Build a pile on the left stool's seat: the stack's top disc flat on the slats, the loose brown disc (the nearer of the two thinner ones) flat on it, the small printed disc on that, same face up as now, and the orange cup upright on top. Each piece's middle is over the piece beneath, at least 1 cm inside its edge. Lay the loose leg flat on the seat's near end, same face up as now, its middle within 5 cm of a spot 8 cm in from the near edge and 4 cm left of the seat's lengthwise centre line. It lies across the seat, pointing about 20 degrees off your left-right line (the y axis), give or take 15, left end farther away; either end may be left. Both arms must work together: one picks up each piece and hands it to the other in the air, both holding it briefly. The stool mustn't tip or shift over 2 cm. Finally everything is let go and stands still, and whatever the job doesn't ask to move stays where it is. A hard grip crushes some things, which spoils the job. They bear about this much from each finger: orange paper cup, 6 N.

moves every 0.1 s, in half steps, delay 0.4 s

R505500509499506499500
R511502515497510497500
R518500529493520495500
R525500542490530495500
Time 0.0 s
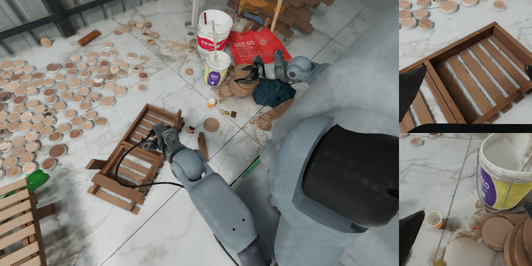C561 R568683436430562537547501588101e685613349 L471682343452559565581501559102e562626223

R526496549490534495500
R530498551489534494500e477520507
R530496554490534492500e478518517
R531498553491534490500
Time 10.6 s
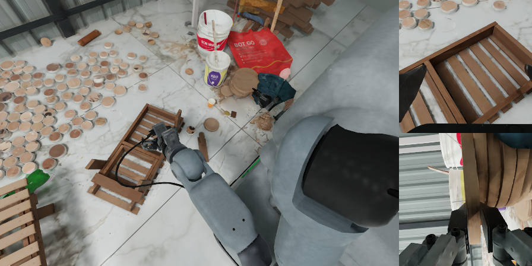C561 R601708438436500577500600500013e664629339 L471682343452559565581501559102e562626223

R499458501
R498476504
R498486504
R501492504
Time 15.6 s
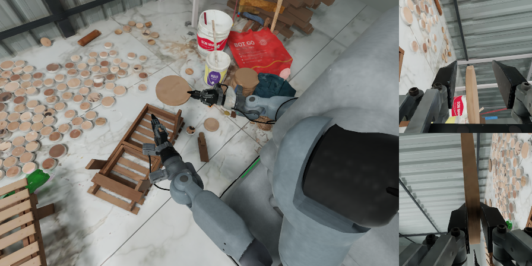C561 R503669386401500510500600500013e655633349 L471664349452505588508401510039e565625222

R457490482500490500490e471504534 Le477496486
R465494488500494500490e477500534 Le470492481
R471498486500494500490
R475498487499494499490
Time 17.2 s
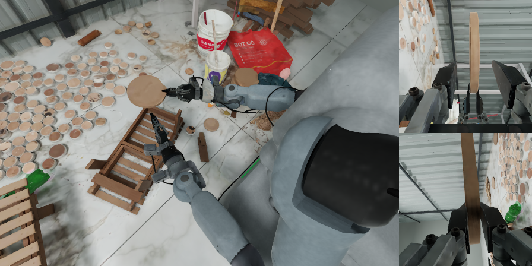C561 R478662379400500492500600501013e637636363 L471662349450500586500400500039e558623218

hold
hold
hold
L500498508
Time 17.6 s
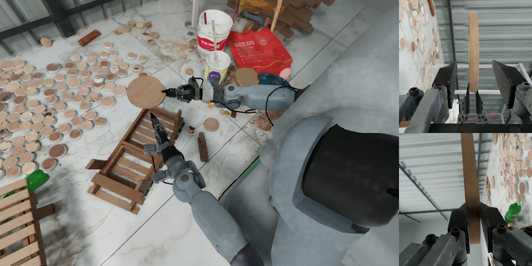C561 R477662378400500492500600500013e637636364 L471662349450500586500400500039e558624219

L500498518
L502500536
L503500545
L502500538e481512517
L500500530e477510510
L499504525
L497500524500502500500
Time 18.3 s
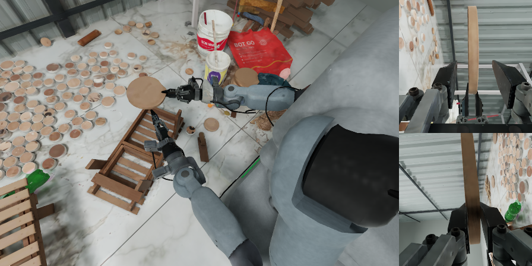C561 R477662377400500492500600500013e637636364 L471662356450500586500400500039e556626221

L496502520
L499502517
L499502514
L498502513e481502503
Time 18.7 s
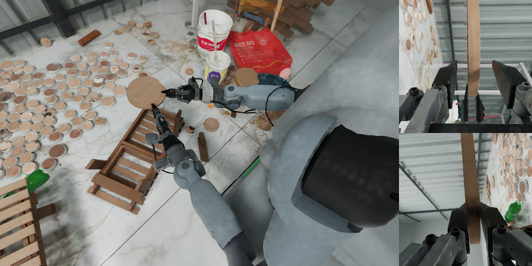C561 R477662378400500492500600500013e637636364 L470662361450499587501400500039e553628224

L496502514e479502503
L498502510
L500502506500500500461
L500504503499500501461
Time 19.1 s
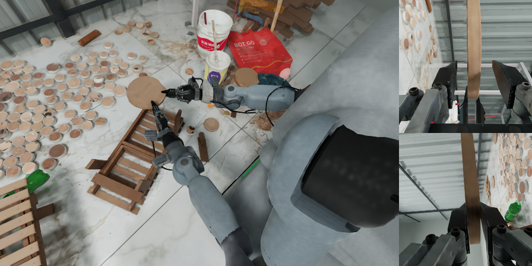C561 R477662378400500492500600500013e637636364 L470662363450499587500400499039e552629226

L500502503500500500474
L500500503500500500488
L500500500500500500488
L500500500500500500488
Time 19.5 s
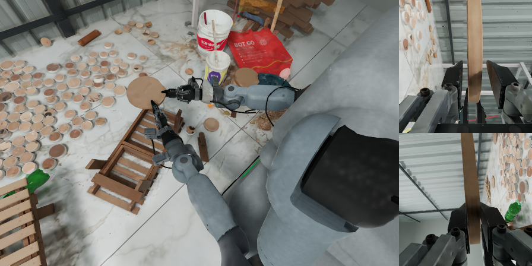C561 R477662378400500492500600500013e637636364 L469662365450499587501400500013e550629227

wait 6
R500500500503496500526
R500500500504494502526
R501502501508490503521 L500500500500498500490
R507508499513488502506
R524508505515486502500 L500498500500496500490
R538506503515484502500e520480546 L500498500500494500490
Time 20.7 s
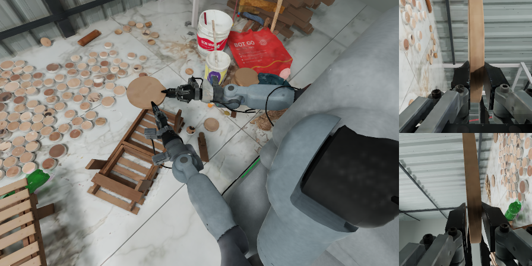C561 R477661378401499490498600501033e637635366 L469662365450500587501400500013e550629227

R554514506515484502500 L499498496e495496494
R561516499517484504500 L496500490500494500490e491494490
R555524496517482504529 L486502472500492500490
R549526491518480505529 L481502461500494500490
